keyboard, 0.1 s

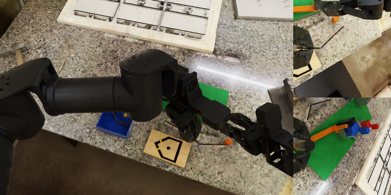R 255 702 255, -37 67 64, 87 -1 50, 22. L 138 661 182, 30 91 -30, -72 1 -70, 4. Camera 796, 0 90 43, 100 0 0

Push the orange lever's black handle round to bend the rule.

R> x22 L> d14 f18 s9 e3 x4
